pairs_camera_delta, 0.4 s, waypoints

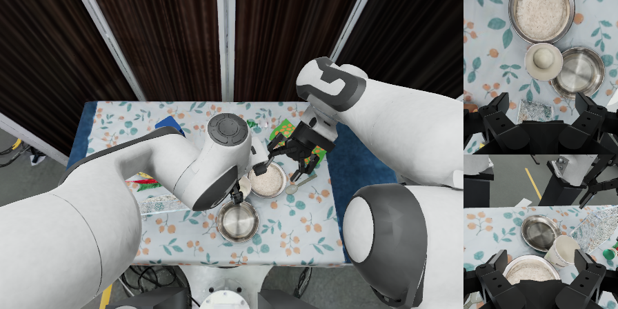R 141 51 763, -52 80 31, -85 -49 -19, 85. L -9 79 740, -1 37 93, 37 86 -34, 85. Camera 880, 1 -39 -92

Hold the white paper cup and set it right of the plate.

R: position x=-36 y=+14 z=+61 rotation rx=-21.6 ry=+14.5 rz=+26.9 | L: position x=+38 y=+5 z=+39 rotation rx=-0.9 ry=-0.8 rz=-2.7
